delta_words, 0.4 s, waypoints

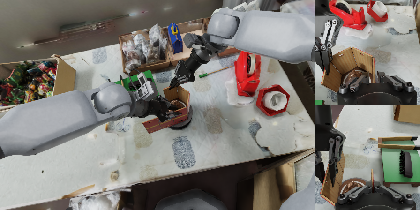R -44 668 393, -62 76 -19, -30 -1 95, 4. L -15 679 294, 58 79 20, 31 1 -95, 20. Camera 851, -13 89 43, 99 14 0

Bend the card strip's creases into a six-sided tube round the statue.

R down 1 near 1 tipaway 0 close 4 L left 8 up 44 near 10 ccw 5 tipright 1 open 1
